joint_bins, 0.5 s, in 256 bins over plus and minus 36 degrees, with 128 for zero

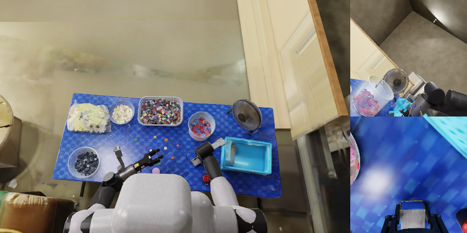R joints 1 7 -15 -67 89 16 -66, 304 -185 20, 1 0 -100, -87 -49 -1, 42. L joints 15 19 21 -66 -50 -9 -64, 296 44 229, 50 -86 8, -64 -30 70, 62. Camera 58 -22 1419, 34 -2 -94, -2 -100 1

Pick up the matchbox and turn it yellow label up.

119 130 131 97 133 130 106 0 128 128 128 128 128 128 128 226
